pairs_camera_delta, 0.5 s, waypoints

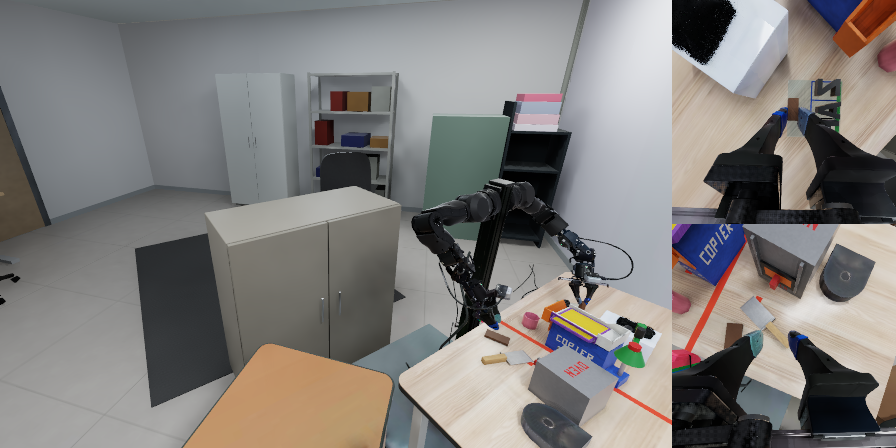R 521 323 1022, 55 84 -4, -55 33 -77, 30. L 967 311 1245, -18 97 -18, -95 -12 30, 12. Camera 843, 0 -92 -39

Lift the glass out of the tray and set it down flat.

R: position x=+0 y=+0 z=+0 rotation rx=+0.0 ry=-0.1 rz=+0.0 grip=-1 | L: position x=-4 y=+18 z=+7 rotation rx=-0.2 ry=+1.2 rz=+1.0 grip=-12
